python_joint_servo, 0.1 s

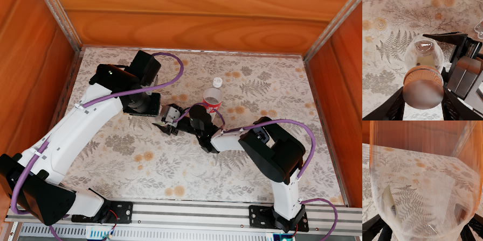R joints 48 125 60 53 -23 -22, 342 135 84, 36 91 -19, 91 -30 28, 68. L joints -28 90 88 -70 -2 -22, 305 152 199, 27 -11 -96, -10 -99 9, 38. Camera -4 50 779, 43 0 -90, 3 -100 2
right.servo_j([0.844, 2.181, 1.046, 0.920, -0.397, -0.384])
right.gripper.move(0.068)
left.servo_j([-0.484, 1.568, 1.529, -1.225, -0.033, -0.386])
left.gripper.move(0.038)

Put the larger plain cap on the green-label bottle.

right.servo_j([0.860, 2.163, 1.035, 0.881, -0.445, -0.391])
right.gripper.move(0.057)
left.servo_j([-0.486, 1.573, 1.479, -1.186, -0.043, -0.016])
left.gripper.move(0.028)
